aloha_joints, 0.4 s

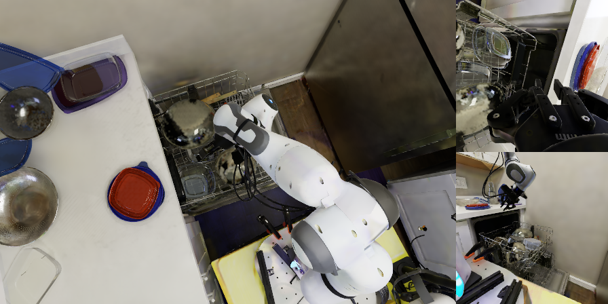R joints 7 14 1 -129 64 125 -50, 497 227 20, -6 73 -68, -17 67 72, 28. Camera 276 224 1160, 17 -8 -98, -41 -91 0
[0.127, 0.250, 0.022, -2.250, 1.110, 2.186, -0.874, 0.32]

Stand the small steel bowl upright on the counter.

[0.051, 0.377, -0.016, -2.143, 1.005, 2.029, -1.000, 0.32]
